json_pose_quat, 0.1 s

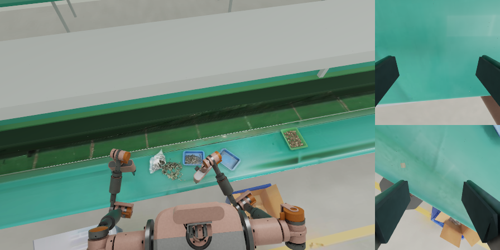R 392 -75 62, 12 5 -99, 66 -75 4, 51. L 446 409 87, -2 0 -100, -1 -100 0, 78. Camera -81 31 1386, 56 -3 -83, -9 -100 -2
{"right": {"position": [0.392, -0.075, 0.062], "rotation": [0.001, -0.934, -0.352, -0.062], "gripper": 0.051}, "left": {"position": [0.446, 0.409, 0.087], "rotation": [0.001, -1.000, 0.005, 0.011], "gripper": 0.078}}

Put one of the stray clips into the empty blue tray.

{"right": {"position": [0.392, -0.053, 0.060], "rotation": [0.001, -0.928, -0.372, -0.025], "gripper": 0.050}}
